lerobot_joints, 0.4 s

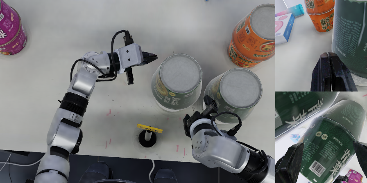R joints -44 -71 27 -47 -89 -80 43, 272 -156 162, 71 4 -71, -62 51 -59, 68. L joints -59 14 -17 48 -3 -2 -58, 401 -34 152, 32 -89 -33, -94 -26 -20, 0. Camera 73 -21 993, 26 2 -96, 9 -100 0
{"right_j1.pos": -44.0, "right_j2.pos": -71.1, "right_j3.pos": 27.1, "right_j4.pos": -47.0, "right_j5.pos": -88.7, "right_j6.pos": -79.8, "right_j7.pos": 43.3, "right_grip.pos": 85, "left_j1.pos": -59.1, "left_j2.pos": 13.8, "left_j3.pos": -16.6, "left_j4.pos": 47.9, "left_j5.pos": -3.0, "left_j6.pos": -1.6, "left_j7.pos": -58.2, "left_grip.pos": 0}

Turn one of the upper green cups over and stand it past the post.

{"right_j1.pos": -44.8, "right_j2.pos": -70.9, "right_j3.pos": 27.4, "right_j4.pos": -46.5, "right_j5.pos": -89.1, "right_j6.pos": -79.7, "right_j7.pos": 43.7, "right_grip.pos": 84, "left_j1.pos": -59.8, "left_j2.pos": 13.6, "left_j3.pos": -17.0, "left_j4.pos": 47.2, "left_j5.pos": -3.0, "left_j6.pos": -1.5, "left_j7.pos": -58.1, "left_grip.pos": 0}
